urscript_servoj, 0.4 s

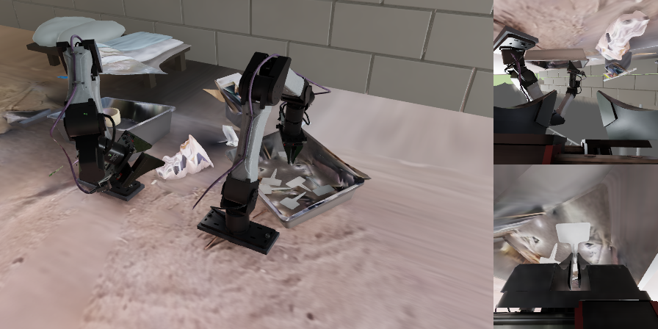R joints 0 113 79 -48 -7 -35, 360 -228 60, 12 13 -98, 58 -82 -4, 8. L joints -136 77 49 -82 -44 68, 2 35 197, 65 -34 -68, 51 86 6, 87. Camera -699 -635 790, 73 39 -56, 47 -88 -1
servoj([-0.0039, 1.9784, 1.3709, -0.8419, -0.1257, -0.6032]) # right
rq_move(233) # right
servoj([-2.3793, 1.3379, 0.8613, -1.4328, -0.7672, 1.1905]) # left
rq_move(0) # left

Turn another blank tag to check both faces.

servoj([-0.0115, 1.9983, 1.3429, -0.8151, -0.0823, -0.6205]) # right
rq_move(255) # right
